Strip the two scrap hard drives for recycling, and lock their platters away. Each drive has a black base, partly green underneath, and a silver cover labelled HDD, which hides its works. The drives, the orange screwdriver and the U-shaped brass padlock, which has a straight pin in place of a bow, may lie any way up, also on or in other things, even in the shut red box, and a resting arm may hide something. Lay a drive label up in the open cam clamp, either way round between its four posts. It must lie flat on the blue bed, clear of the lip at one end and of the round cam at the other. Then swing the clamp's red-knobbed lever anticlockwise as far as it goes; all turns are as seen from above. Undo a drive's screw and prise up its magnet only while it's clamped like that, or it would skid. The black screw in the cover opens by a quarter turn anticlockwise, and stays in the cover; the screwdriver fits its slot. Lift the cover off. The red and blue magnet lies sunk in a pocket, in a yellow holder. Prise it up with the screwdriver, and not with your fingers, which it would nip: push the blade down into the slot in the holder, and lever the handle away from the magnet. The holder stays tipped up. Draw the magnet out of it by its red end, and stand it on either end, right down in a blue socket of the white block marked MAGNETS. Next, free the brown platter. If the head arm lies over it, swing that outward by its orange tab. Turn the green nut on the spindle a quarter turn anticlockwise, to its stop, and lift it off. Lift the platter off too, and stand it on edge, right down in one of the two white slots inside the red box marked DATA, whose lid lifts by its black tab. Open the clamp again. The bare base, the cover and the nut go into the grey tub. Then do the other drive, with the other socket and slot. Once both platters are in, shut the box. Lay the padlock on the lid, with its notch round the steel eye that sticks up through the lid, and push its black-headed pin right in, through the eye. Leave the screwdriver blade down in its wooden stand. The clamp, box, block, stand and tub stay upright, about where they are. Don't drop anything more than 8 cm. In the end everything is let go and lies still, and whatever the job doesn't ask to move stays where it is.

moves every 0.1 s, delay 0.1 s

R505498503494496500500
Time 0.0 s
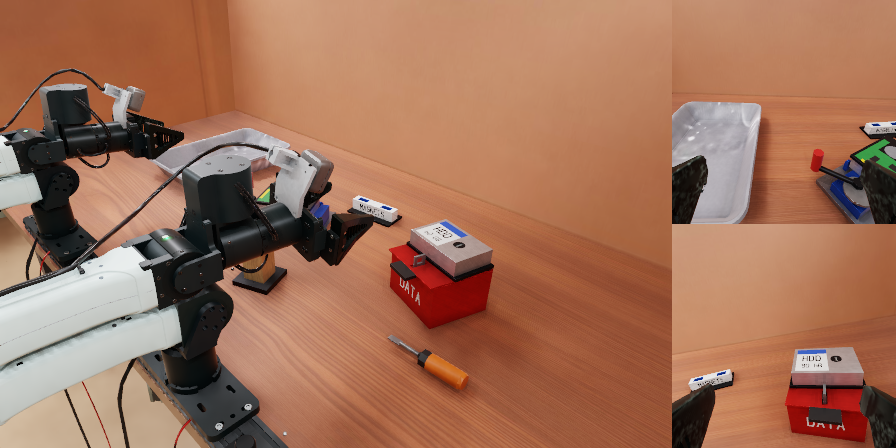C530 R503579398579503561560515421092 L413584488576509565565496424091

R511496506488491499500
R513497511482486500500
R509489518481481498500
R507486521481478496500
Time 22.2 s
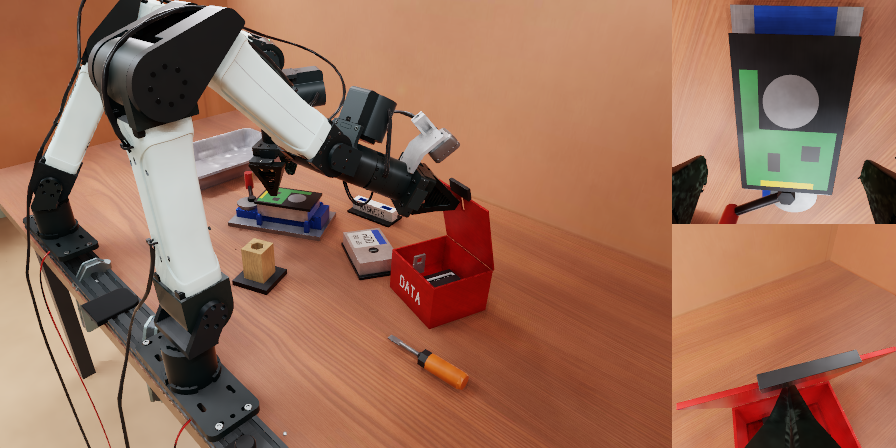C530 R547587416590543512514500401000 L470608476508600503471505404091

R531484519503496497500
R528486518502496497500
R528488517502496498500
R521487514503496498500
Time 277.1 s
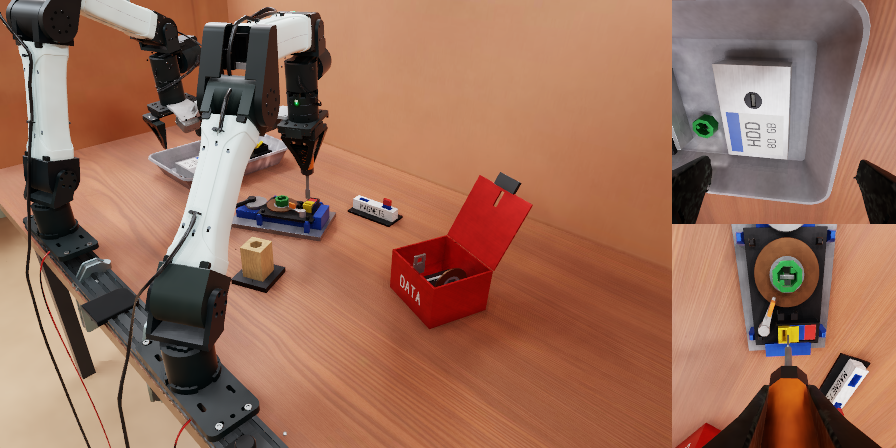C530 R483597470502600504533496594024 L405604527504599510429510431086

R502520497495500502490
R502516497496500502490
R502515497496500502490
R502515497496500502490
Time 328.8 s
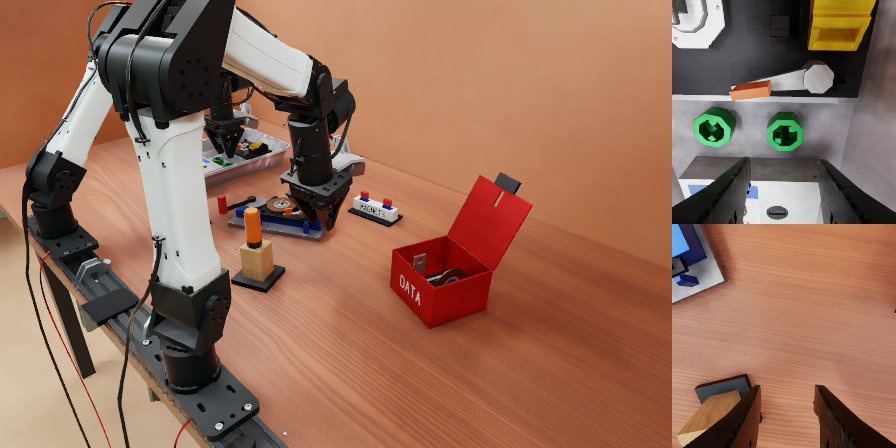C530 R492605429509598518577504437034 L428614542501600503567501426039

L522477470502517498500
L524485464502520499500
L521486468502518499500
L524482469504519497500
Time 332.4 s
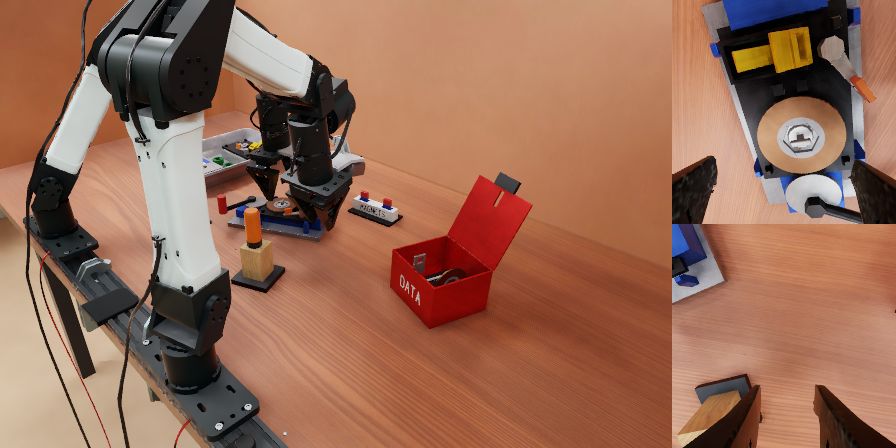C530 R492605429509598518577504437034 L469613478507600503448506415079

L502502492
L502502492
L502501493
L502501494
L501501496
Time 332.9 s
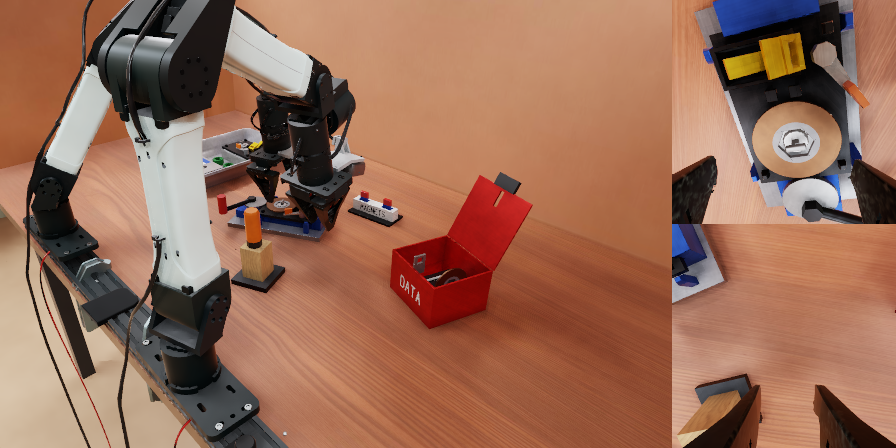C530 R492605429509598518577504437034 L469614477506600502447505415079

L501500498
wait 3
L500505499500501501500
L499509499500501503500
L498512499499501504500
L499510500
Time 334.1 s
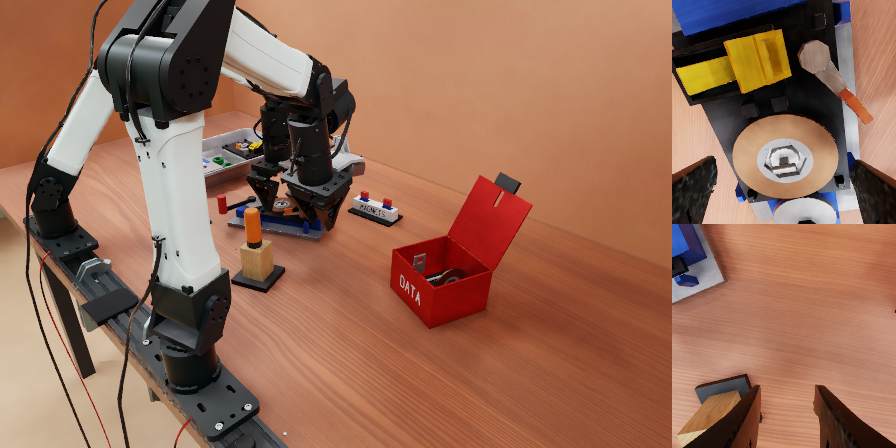C530 R492605429509598518577504437034 L468619476501600501446501416079

L499507500
L499504501
L500500501
hold
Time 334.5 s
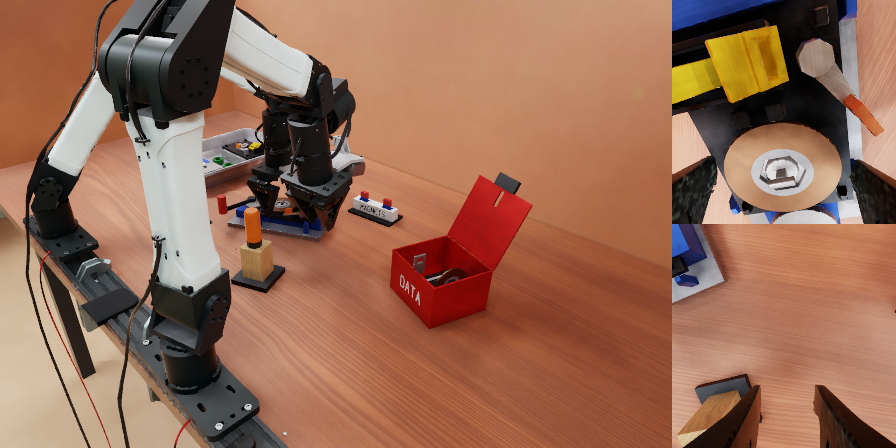C530 R492605429509598518577504437034 L468621475500600500446500416079

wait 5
L501499501501500500460
L501499501501500500460
L501499501500500499460
L501499501500500500460
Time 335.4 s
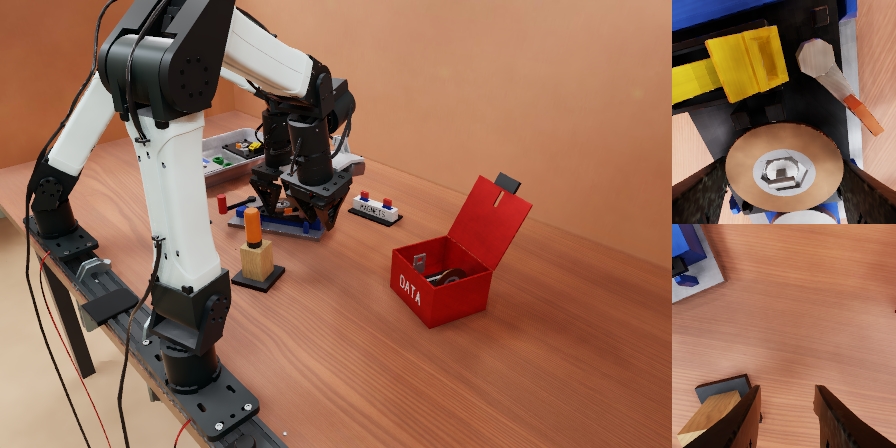C530 R492605429509598518577504437034 L468621475500600500446500416063

L500499501500500500460
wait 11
R516481504505504504492 L505486501501500496490
R531462509510508507492 L510472503503500492490
R543449513514511510500 L510457502502500492490
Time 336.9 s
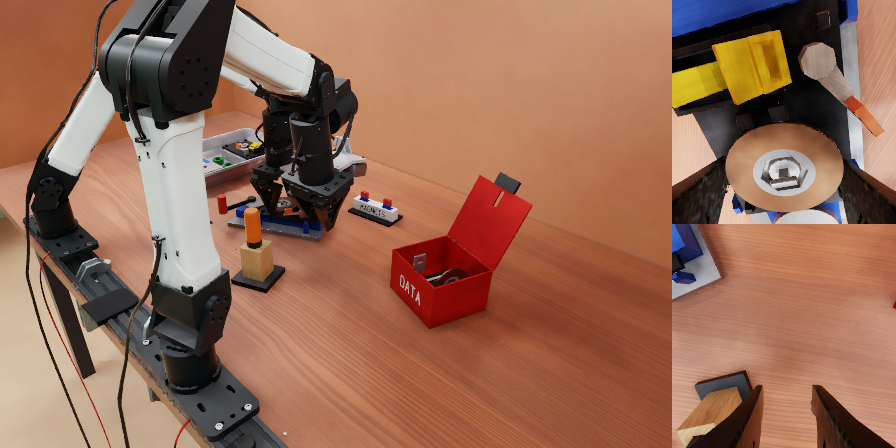C530 R495601428507598519574507433027 L469620476501600501445501416063

R542450515515510513500 L509443501501500492490
R534463509512509517500 L514449491496503488490
R531470508512509519500 L518464481491506484490
R519482509509505514500 L519477472486509482490
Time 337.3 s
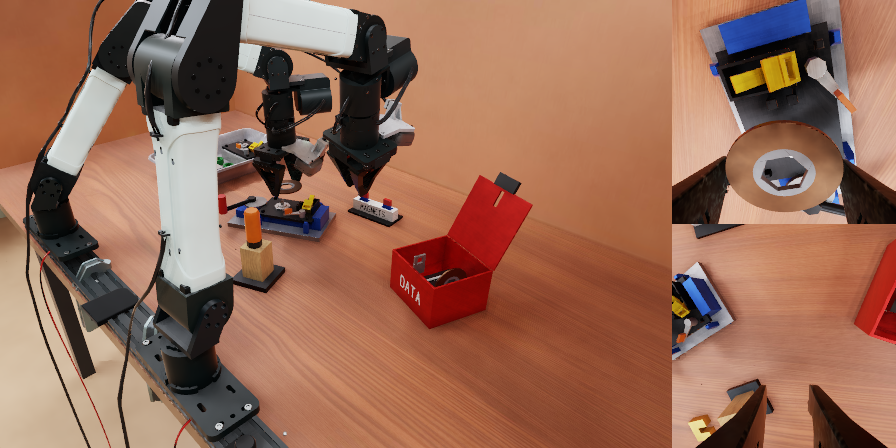C530 R509586428498596529560524424027 L472609475508600499444504417063

R509491510507501508500 L522483468483510481490
R500497509505499505500 L520485464481511481490
R500498508503499503500 L521484462481512481490
R502499506503499502500 L520483461481512480490
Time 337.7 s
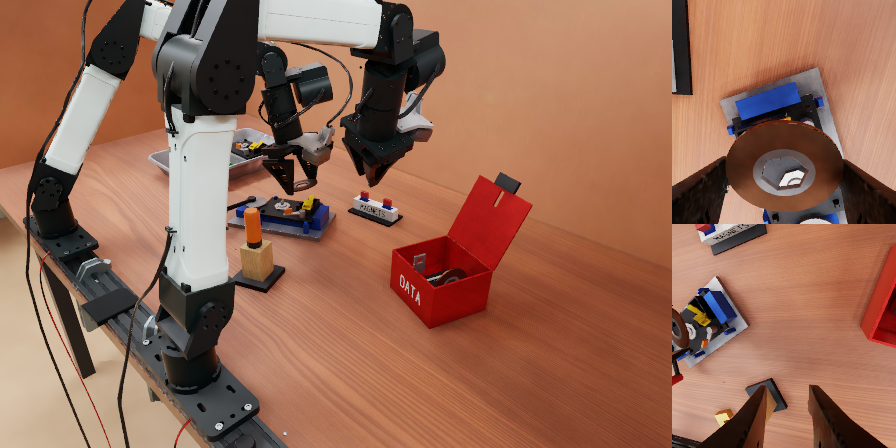C530 R510584429493594533557531424027 L482607468527595484438504422063

R503499506 L520482460480513480490
R502500504 L518489459479513482490
R502500502 L517497458479513484490
R502500501 L516498458478513485490
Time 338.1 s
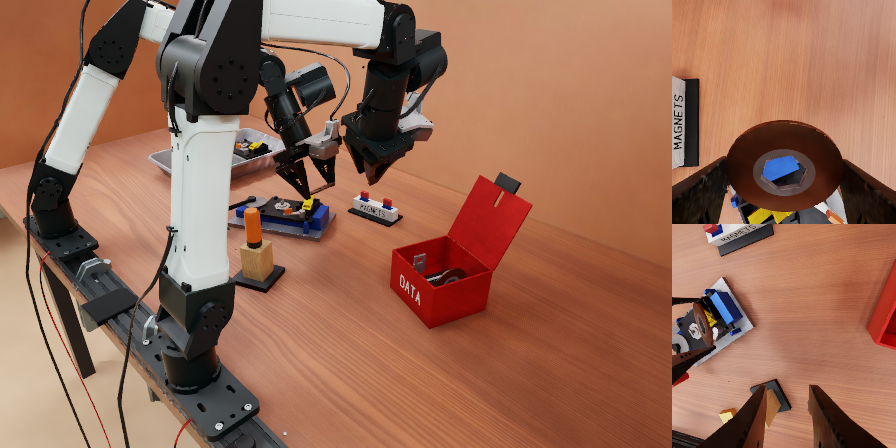C530 R511584431491593535557534425027 L492605460545583466431508428063

R502499501 L515498458478513486490
L515500459478513486490
L513502459478513487490
L503505467482509493490
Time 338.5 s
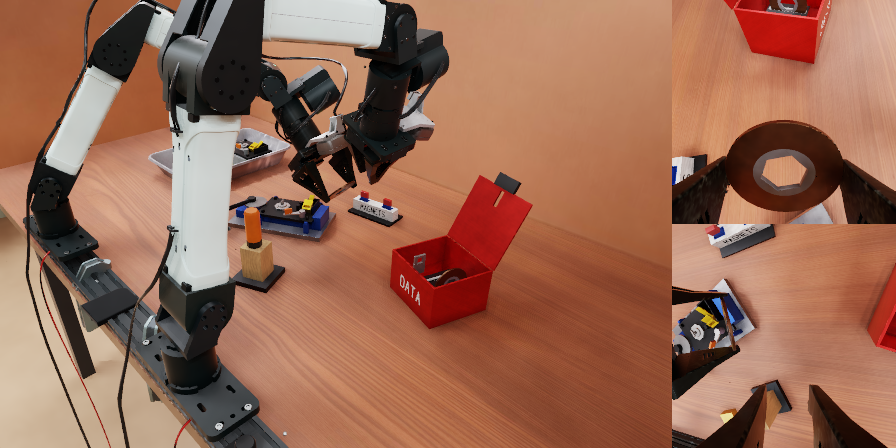C530 R511584431491593536557534425027 L502602451557564449425515436063

L501505469483509496490
L502503472484508495490
L504503474484508495490
L498505478486506499490
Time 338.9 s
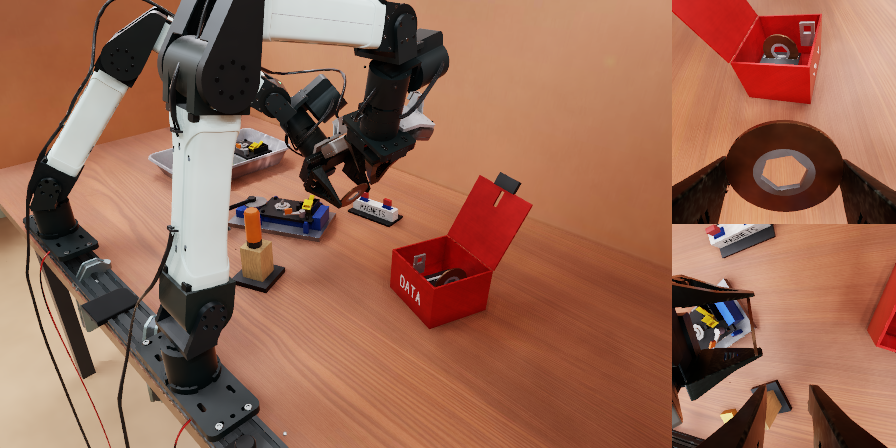C530 R511584431491593536557534425027 L507601445560551438422518440063

L496507480488506501490
L496507482489505501490
L497507483489505500490
L497507483490505501490
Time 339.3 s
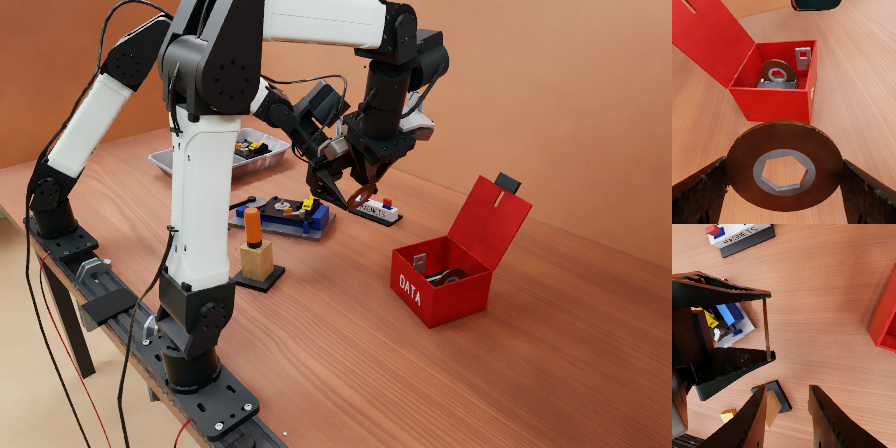C530 R511584431491593536557534425027 L509600442560542432421519442063

L495508484490505502490
L496508484491505501490
L496507485491505501490
L494508487492504503490
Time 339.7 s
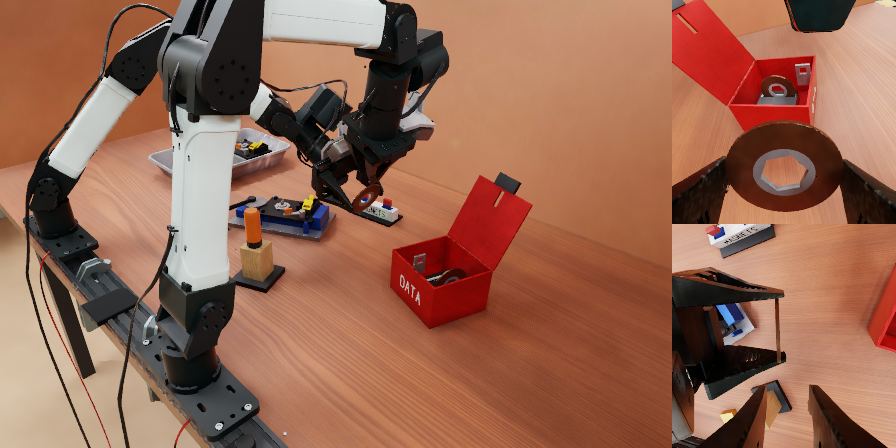C530 R511584431491593536557534425027 L511599439560536428420520443063

L492509489493503504490
L492508491495502504490
L491509492495502505490
L491510492496502505490
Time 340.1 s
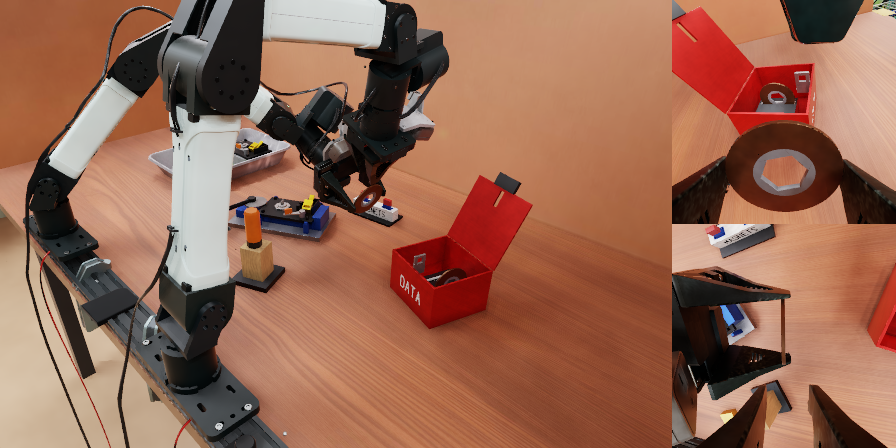C530 R511584431491593536557534425027 L511599439560534427420519443063

L491509492496503505490
L493507493497502504490
L495505496498501502490
L497504498
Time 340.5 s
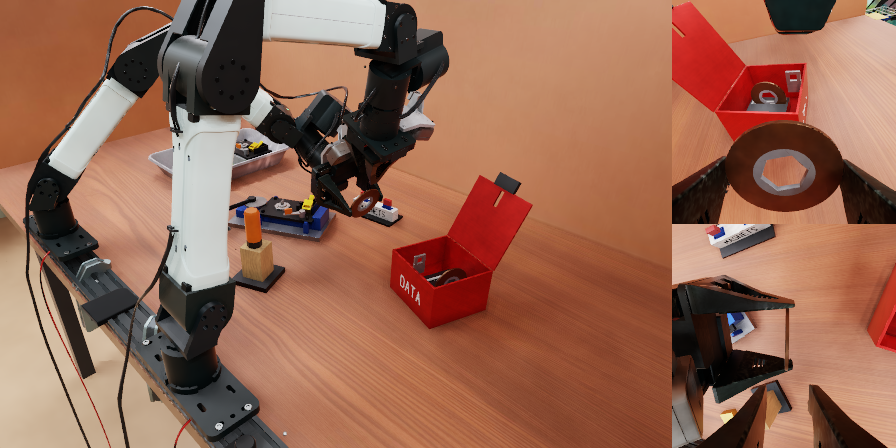C530 R511584431491593536557534425027 L509602437557534425418515444063

hold
hold
hold
hold
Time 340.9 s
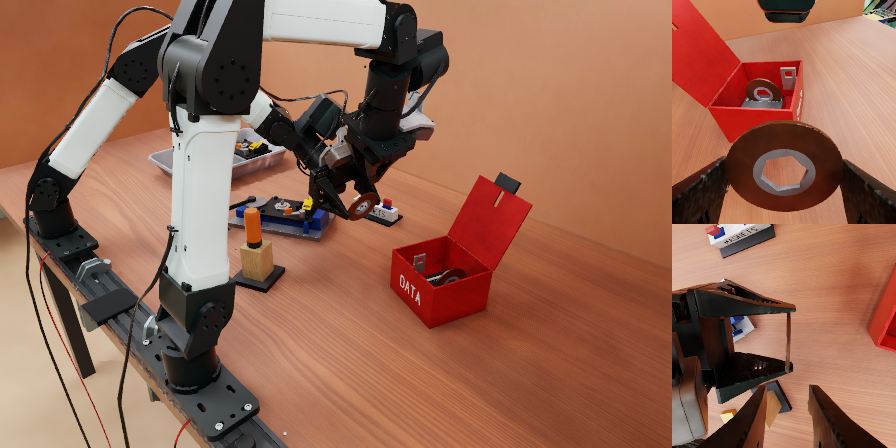C530 R511584431491593536557534425027 L509602437557534425418514444063

hold
hold
R497509503500501501500
R495516506
R492522507499502503500
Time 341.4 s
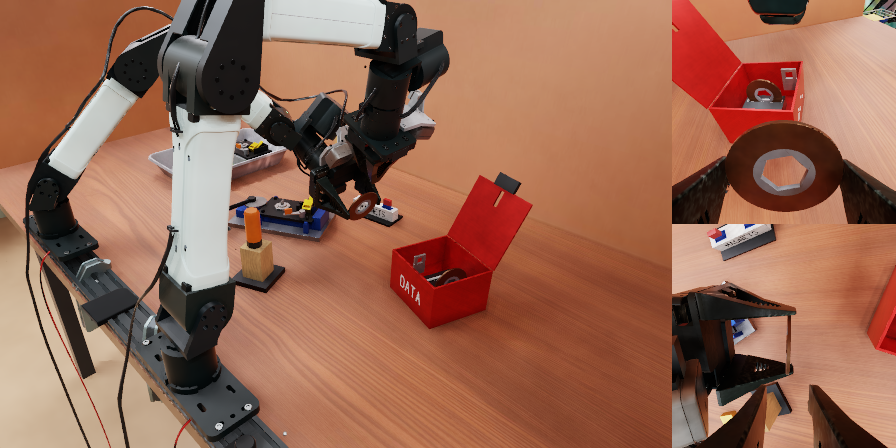C530 R513584433494592538558534426027 L509602437557534425418514444063

R487525503497502505500
R487524503497501505500
R487522503498500505500
R488520502498500504500
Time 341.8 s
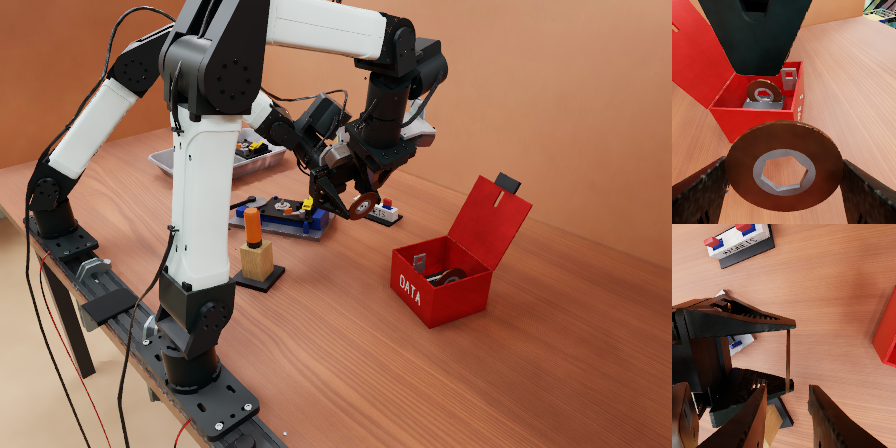C530 R513588434494592538556535425027 L509602437557534425418514444063

R487520502497500504500
R486519502497500504500
R487519502497500504500
R488518501497500504500
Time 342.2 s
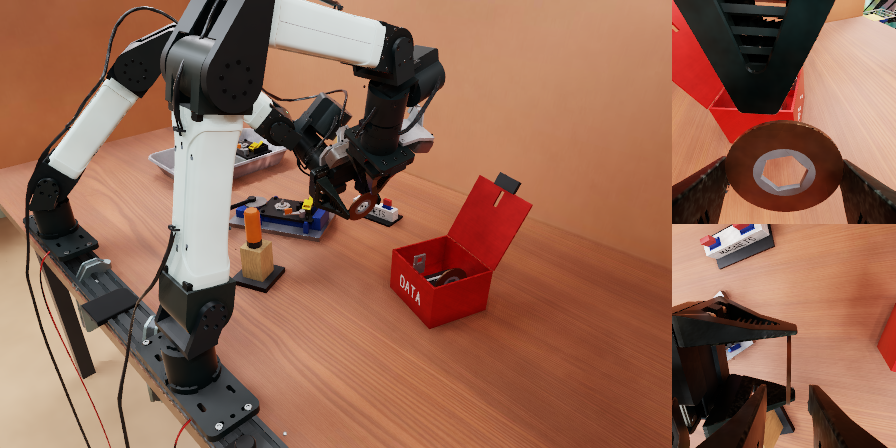C530 R512591435493592538556535425027 L509602437557534425418514444063

R489516499497500504500
R489513499498500503500
R489512498498500503500
R488511498498500503500
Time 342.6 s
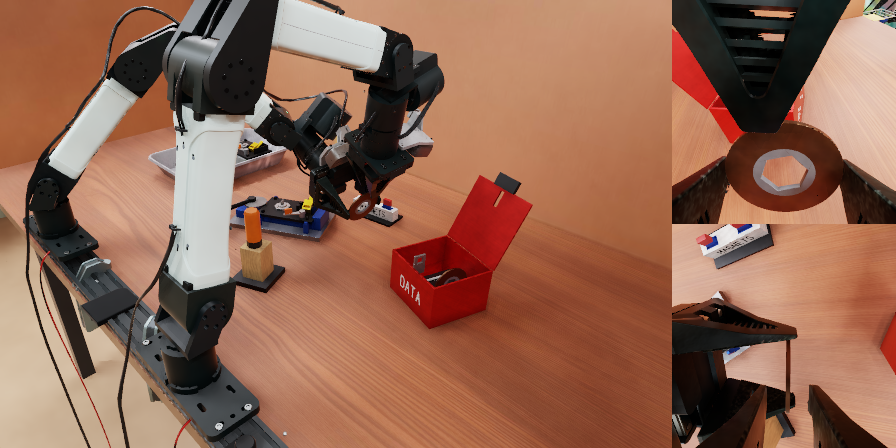C530 R512593435493592538555535425027 L509602437557534425418514444063

R488510498498499503500
R489509498498499503500
R491505499
R495502500
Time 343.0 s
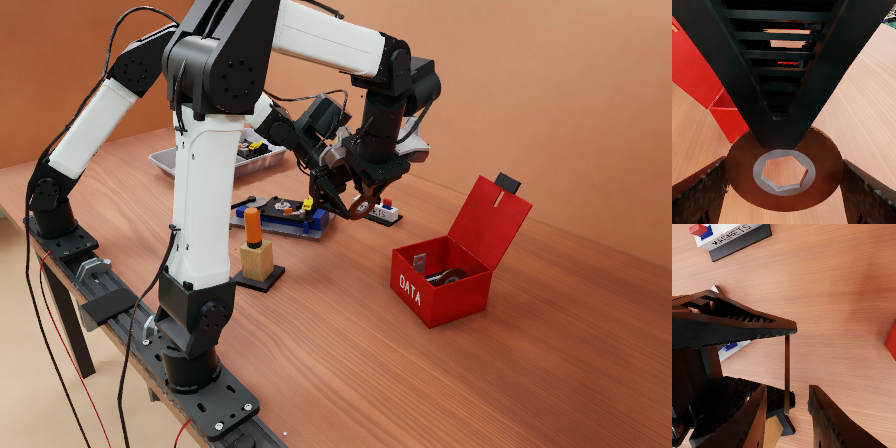C530 R510595435491593536555535424027 L509602437557534425418514444063

R496501500
hold
hold
hold
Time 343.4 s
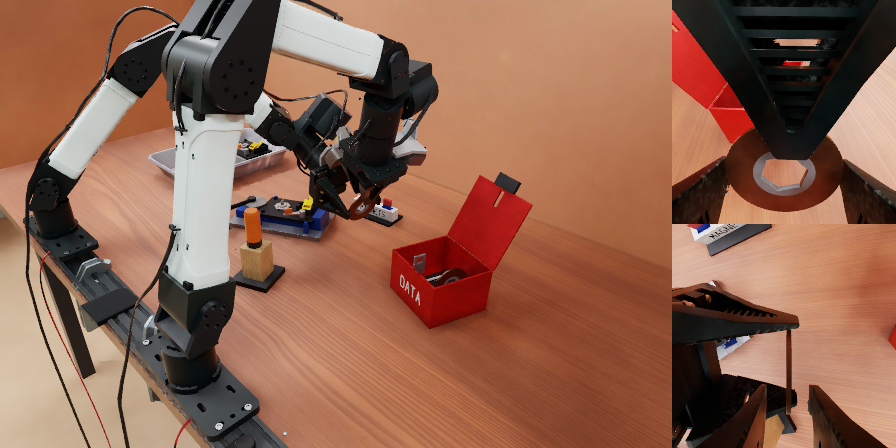C530 R509595435490593536555535424027 L509602437557534425418514444063

hold
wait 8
R500499500500500500474
R500499500500500500474
R501499500500500500492
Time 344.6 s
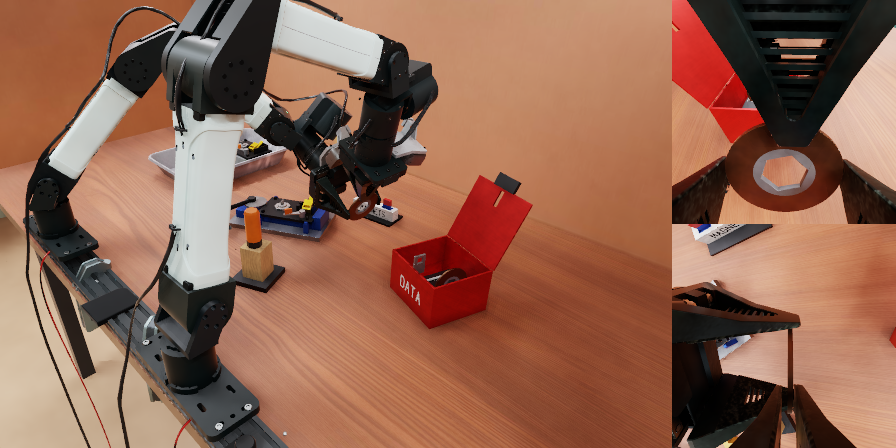C530 R509595435490593536555535424002 L509602437557534425418514444063

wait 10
R501498501
R501498501
R501498501
R501498501
R501498501
R501498501
R501499501
hold
L500500501500500500520
L500500501500500500520
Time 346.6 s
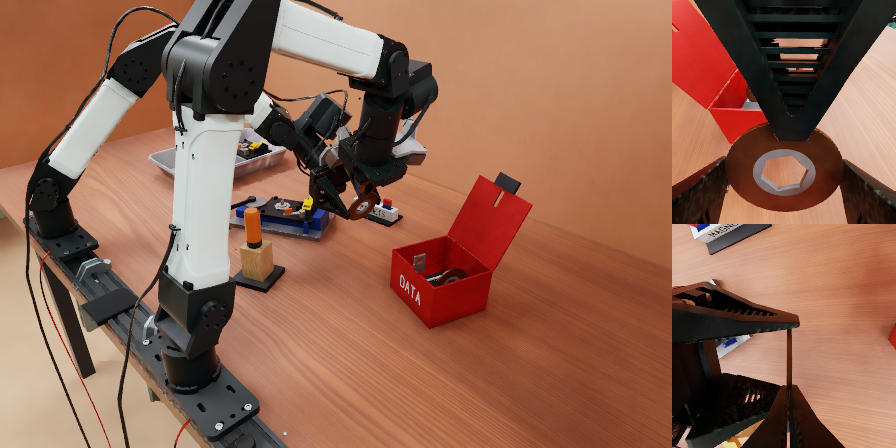C530 R509595435490593536555535424002 L509602437557534425418514444073

L500500501500500500518
R501502499
R501503498
R501503498
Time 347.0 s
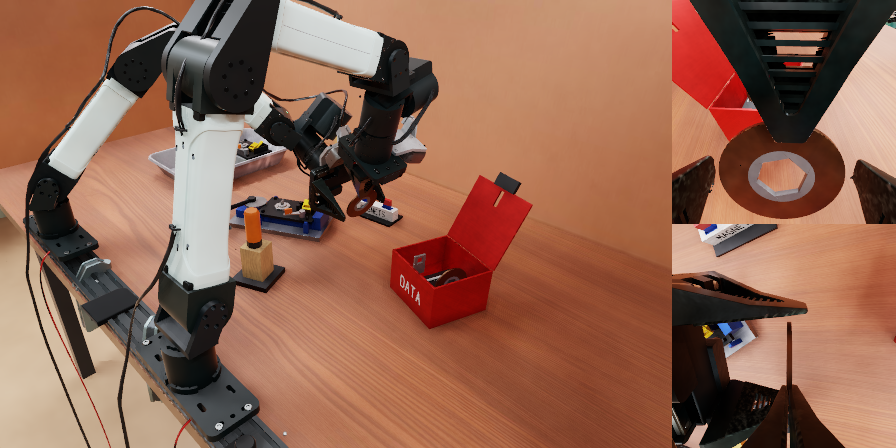C530 R509594436489592537554537425002 L509602437557534425418514444082

R501503498
R501503498 L493486511500500498500
R501503498 L486473521501500496500
R501502498 L484475522501501496500
R501502498 L485476521501501495500
R500502498 L487485513500501497500
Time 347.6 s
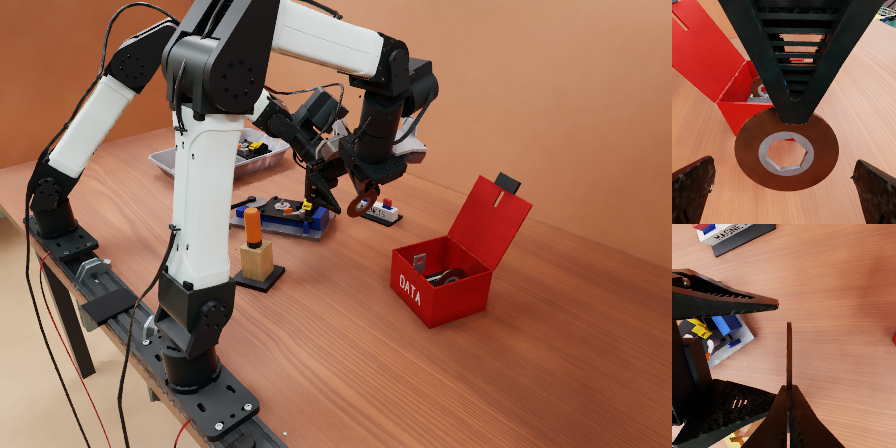C530 R509595435490593536555536424002 L507598442558535426419516443082

R500502499 L487493506
R500502499 L487495506
L487494508498501500500
L487493509
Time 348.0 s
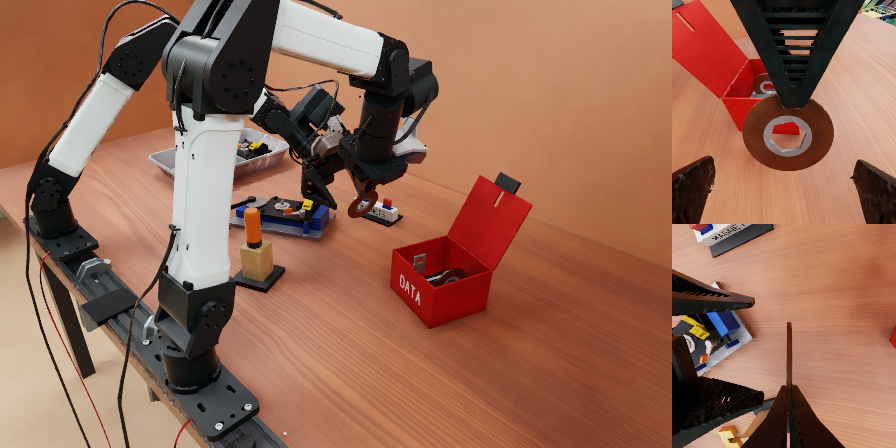C530 R509595435490593536555535424002 L505600444557535426419515444082

L488492507498501500500
L490491504
L492489503
L493488502
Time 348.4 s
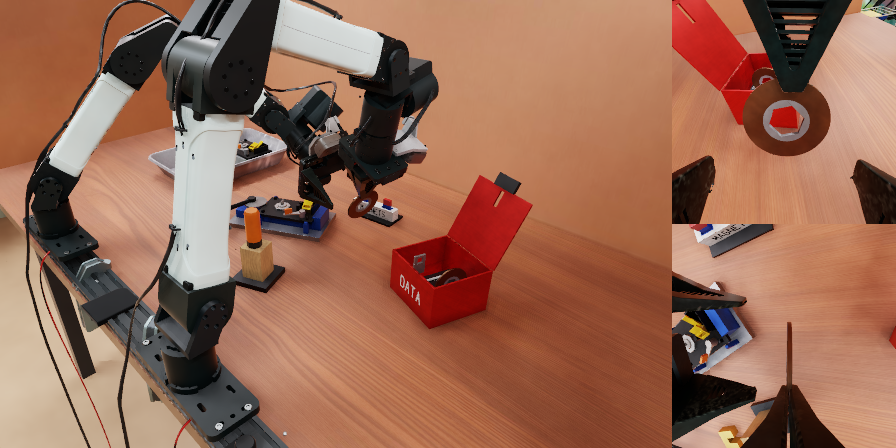C530 R509595435490593536555535424002 L504600445557535426418514444082

L493488502
L493488502
L493488502
L494490502
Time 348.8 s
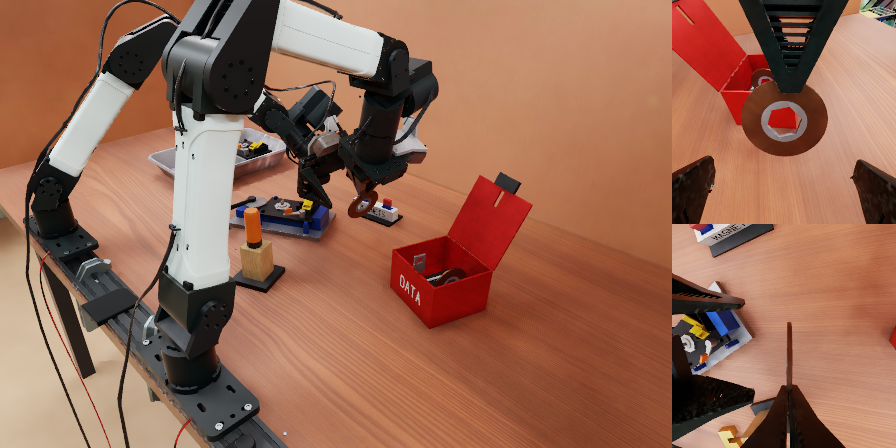C530 R509595435490593536555535424002 L503598446557534425418515444082

L496494501
L498499500
L499502500
L499502500
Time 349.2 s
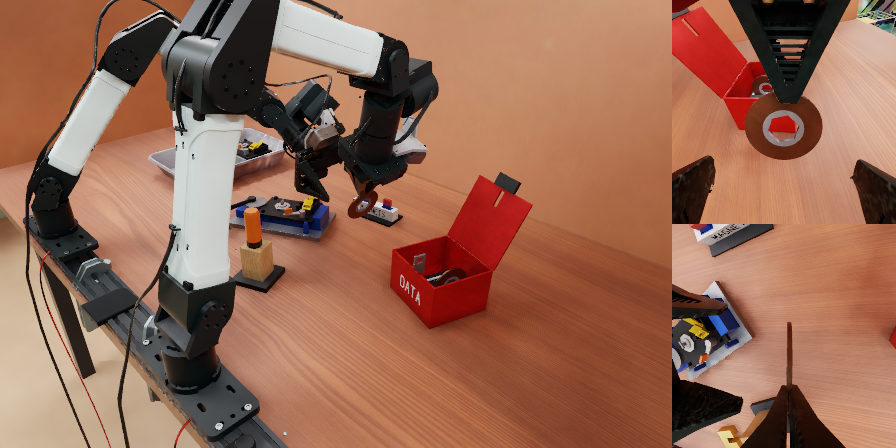C530 R509595435490593536555535424002 L502597446557533425418515444082

hold
hold
hold
hold
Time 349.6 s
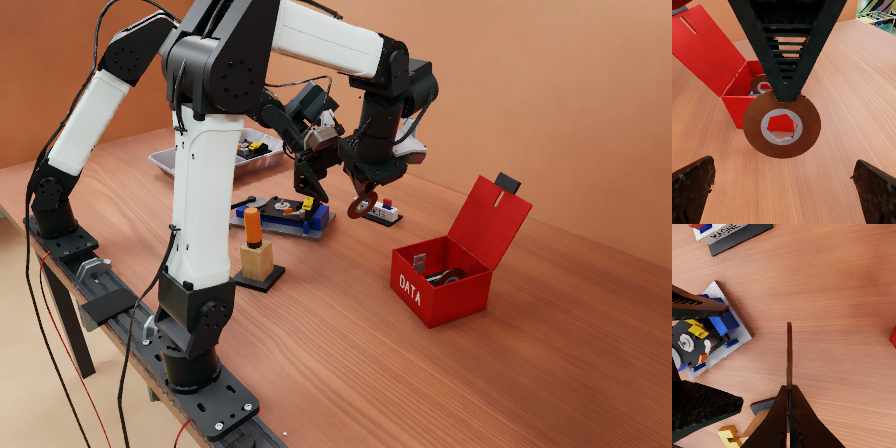C530 R509595435490593536555535424002 L502598446557534425418514445082

R513497494498503496499 L495501503501496504460
R527494488496505492499 L489502505502493507460
R538491483494507489499 L486502507503490510472
R538489485495507489499 L491501508502490509491
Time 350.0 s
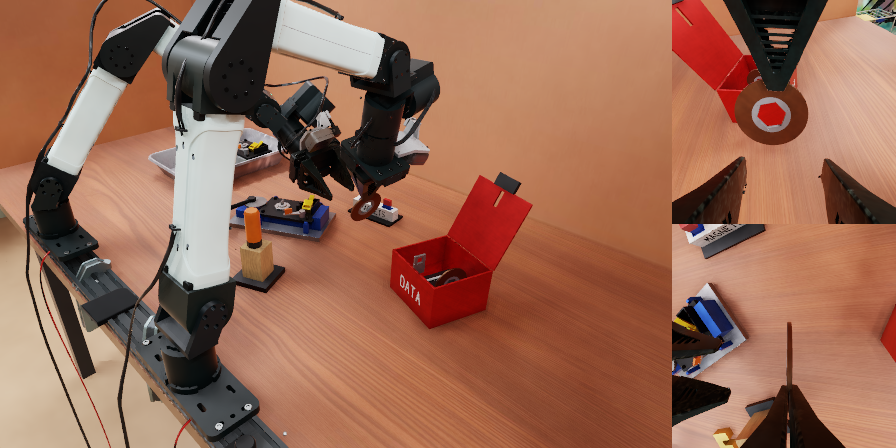C530 R515595432496594533553529421002 L498598446558538428420510441037

R541489483494507488499 L491503509502488510495
R542491480492508488499 L488506510502487513500
R546492476491509487499 L485507511503485514500
R535493482493507490499 L492504510503488510500
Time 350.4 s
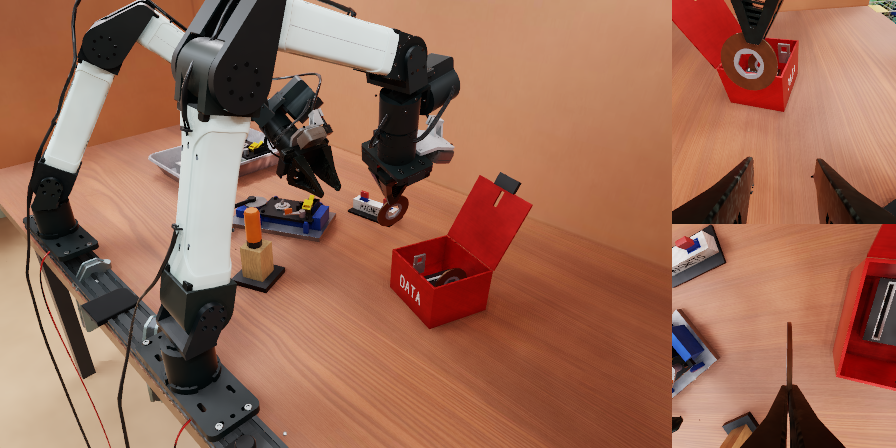C530 R525594426508596526550519415002 L493598448560546434425504434035

R535494482492507490499 L491504510503488510500
R539495480492507489499 L488507510502487512500
R545496476491509488499 L484508511502485514500
R535510478491507490499 L483507512503484515500
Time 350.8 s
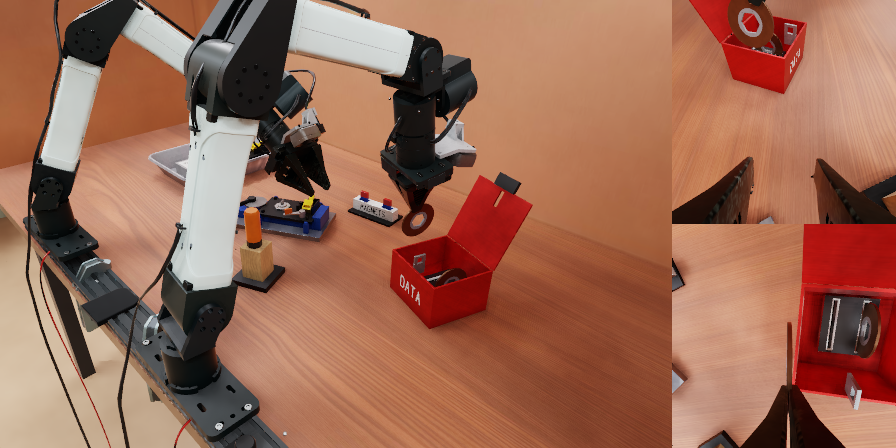C530 R533595420515597518546510412002 L488599449561552441431498427035

R524522484493505493499 L482507513504483516500
R511527487494503497499 L485507512504484514500
R503536487494502501499 L483508513504483515500
R503539491496502501499 L479509514504481517500
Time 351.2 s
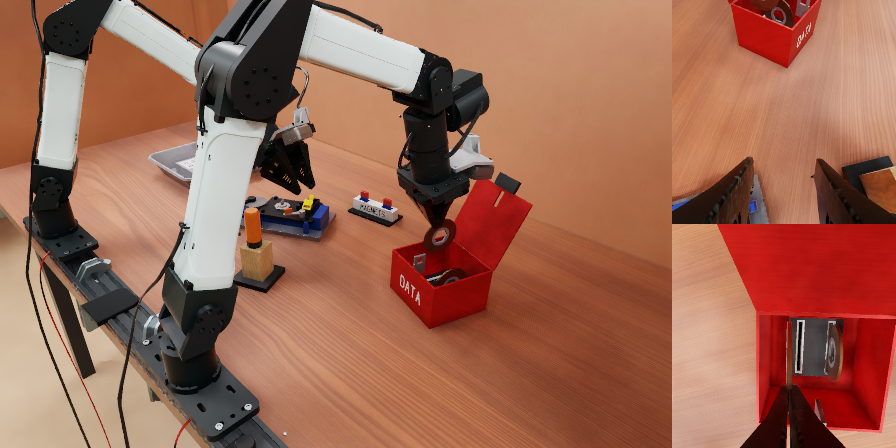C530 R538602418521597514543503410002 L481600452560563451442491419035

R502528493497502501499 L475510515504479519500
R500516492497502501499 L475509516505478519500
R503504494 L475509516506478520500
R504501495 L474510516506477520500
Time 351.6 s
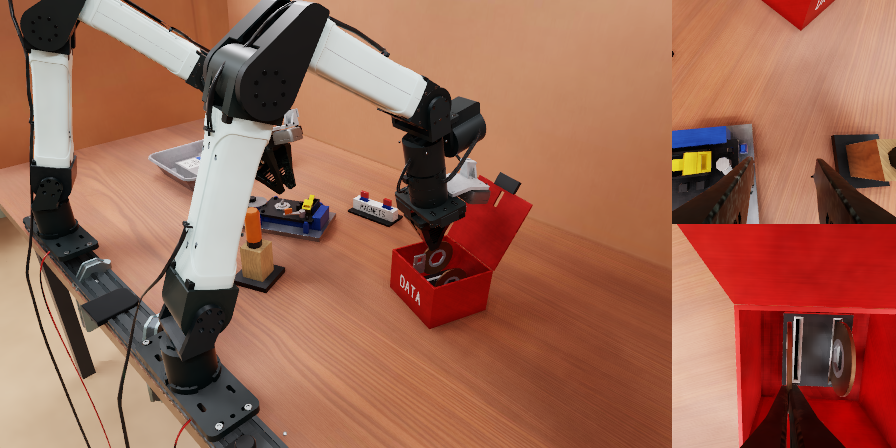C530 R538609417520597512543502410002 L470601456552578465464483408035

R504500495 L477506518507477518500
R504500495 L479503519507477517500
R503500496 L480501518507478517500
R502500497 L482500518507478516500
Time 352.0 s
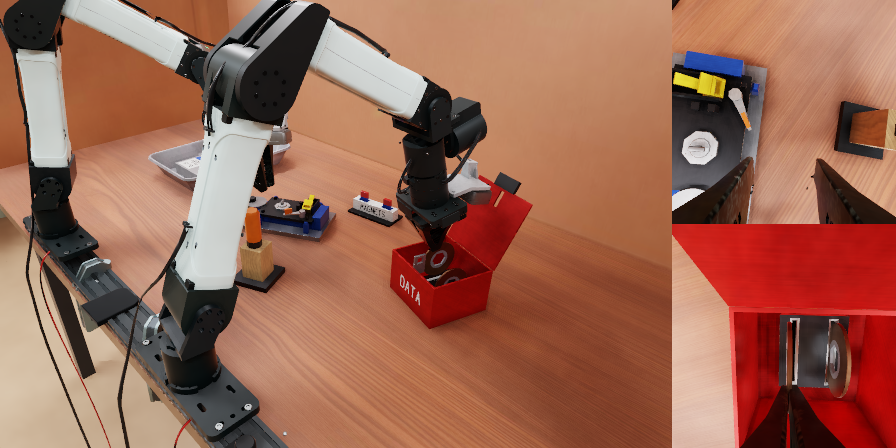C530 R539609416521597511543501410002 L461603459542588477484482403035

L483498518508478515500
L485496518509478514500
L484496518509478514500
L483497519509477515500
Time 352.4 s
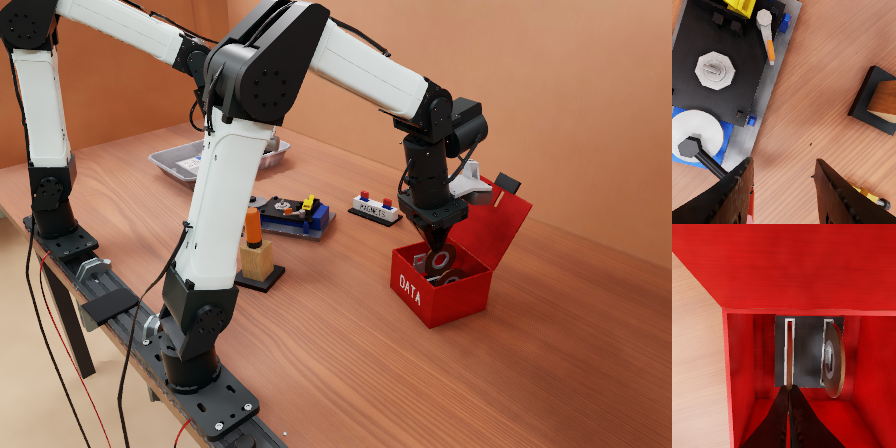C530 R539609416521597511542501409002 L450605463523596488509486401035

L482497520509477515500
L484497520509479514500
L492498516508484509500
L497504513507488507500
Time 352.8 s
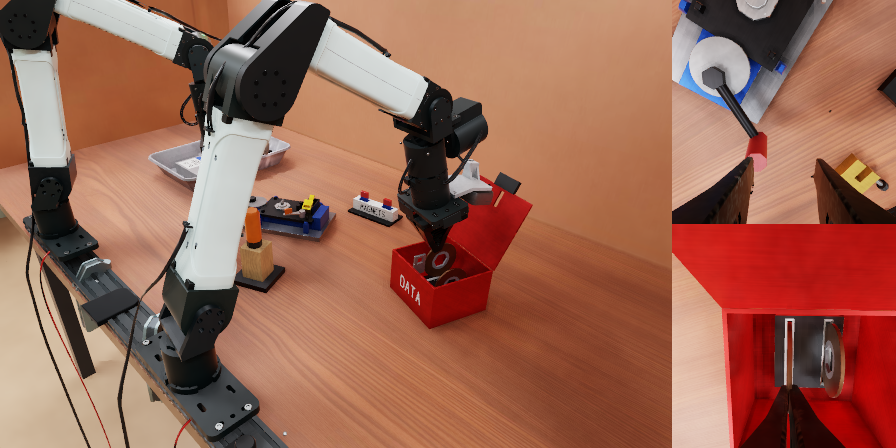C530 R539609416521597511542501409002 L443604465511599494526492404035

L497508511506491506500
L496511509505492506500
L495513507504493507500
L493515506503494508500
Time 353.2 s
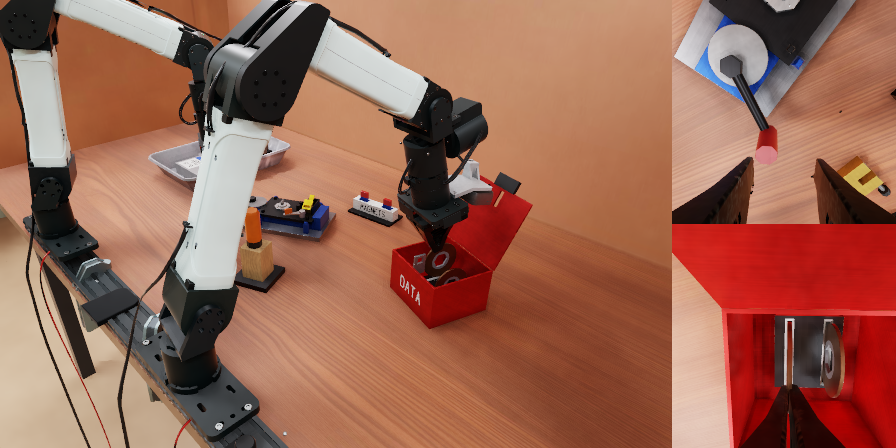C530 R539609416521597511542501409002 L443604467510599497532495405035

L491517505503495508500
L490518505503495509500
L489519505503495509500
L491517505503495508500
